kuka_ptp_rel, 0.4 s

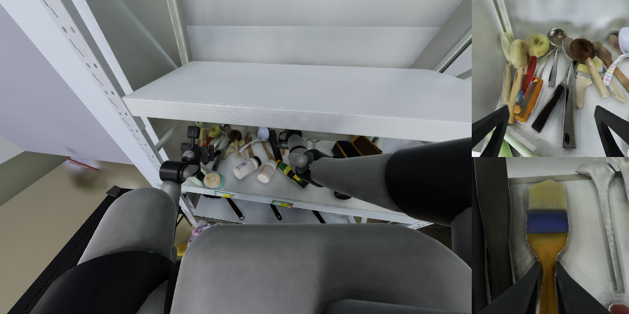R joints -34 -15 33 -46 -20 37 1, 707 -251 13, 63 -16 -76, -24 -97 0, 16. L joints 21 23 9 -150 23 56 1, 523 205 158, 90 -14 -41, -14 -99 1, 89. Torso joints 600. Base. Camera 65 59 563, 70 -1 -72, -1 -100 0

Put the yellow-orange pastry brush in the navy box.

R: PTP_REL {A1 0.31, A2 -1.23, A3 0.97, A4 -1.46, A5 -2.50, A6 1.43, A7 -1.56}
R: GRIP(0.0)
SET_base({forward 0.0, left 0.0, turn_left -0.06})
